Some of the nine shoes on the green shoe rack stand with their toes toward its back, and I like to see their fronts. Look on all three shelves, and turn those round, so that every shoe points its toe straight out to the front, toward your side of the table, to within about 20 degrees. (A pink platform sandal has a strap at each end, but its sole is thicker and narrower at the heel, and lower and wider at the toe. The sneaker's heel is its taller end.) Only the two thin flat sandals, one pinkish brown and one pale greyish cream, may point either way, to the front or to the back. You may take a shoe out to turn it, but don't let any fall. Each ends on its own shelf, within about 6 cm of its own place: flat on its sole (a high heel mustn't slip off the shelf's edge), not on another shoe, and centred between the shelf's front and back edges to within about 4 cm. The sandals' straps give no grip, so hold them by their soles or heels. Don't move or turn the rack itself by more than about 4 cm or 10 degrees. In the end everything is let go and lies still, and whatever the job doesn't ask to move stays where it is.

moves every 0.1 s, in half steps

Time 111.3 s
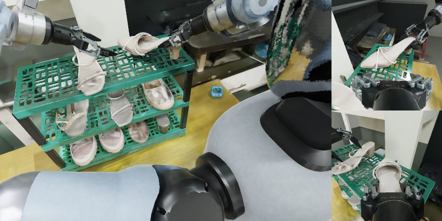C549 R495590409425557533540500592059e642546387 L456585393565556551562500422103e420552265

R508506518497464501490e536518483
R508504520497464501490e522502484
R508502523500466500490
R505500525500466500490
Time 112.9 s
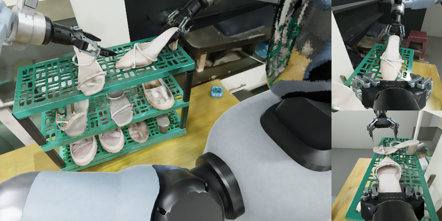C549 R495595419429557458449500586059e621545397 L456585393565556551562500422103e420552265

R499512497500498500530
R497506496500500500530
R497504496499500502526
R499504493498498499510
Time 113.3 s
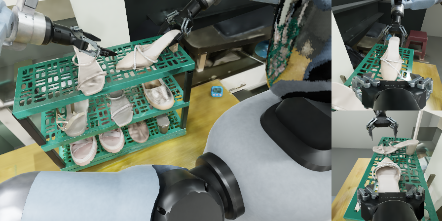C549 R495595419429557459450499586086e621546397 L456585393565556551562500422103e420552265

R501504494
R500506496
R499504497
R499504497
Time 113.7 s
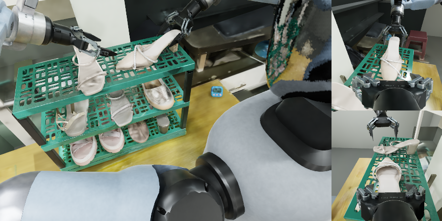C549 R495596419429557458449500586087e621546397 L456585393565556551562500422103e420552265

R512488504
R525474513
R541450529
R553436537501502503500
